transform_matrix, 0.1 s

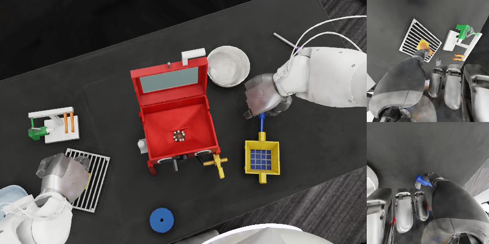R 450 -266 38, 2 -21 -98, -44 -88 18, 14, tips -48 -84 194, -44 -103 195, -24 -75 100, -4 -78 94, 14 -85 84. L 465 251 115, 45 29 -84, 72 -68 15, 32, tips -47 76 198, -46 117 198, -22 76 100, -2 78 94, 15 87 84. Camera 225 53 964, 29 -11 -95, -37 -93 0
right matrix: 0.896 -0.443 0.022 0.450 -0.429 -0.878 -0.213 -0.266 0.113 0.181 -0.977 0.038; gripper: 0.014; thumb: -0.048 -0.084 0.194; index: -0.044 -0.103 0.195; middle: -0.024 -0.075 0.100; ring: -0.004 -0.078 0.094; little: 0.014 -0.085 0.084
left matrix: 0.526 0.721 0.451 0.465 0.677 -0.676 0.292 0.251 0.515 0.151 -0.844 0.115; gripper: 0.032; thumb: -0.047 0.076 0.198; index: -0.046 0.117 0.198; middle: -0.022 0.076 0.100; ring: -0.002 0.078 0.094; little: 0.015 0.087 0.084

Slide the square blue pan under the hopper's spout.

right matrix: 0.853 -0.523 0.002 0.451 -0.510 -0.833 -0.214 -0.275 0.113 0.182 -0.977 0.038; gripper: 0.000; thumb: -0.048 -0.084 0.195
left matrix: 0.526 0.721 0.451 0.465 0.677 -0.676 0.292 0.251 0.515 0.152 -0.844 0.115; gripper: 0.035; thumb: -0.047 0.077 0.198
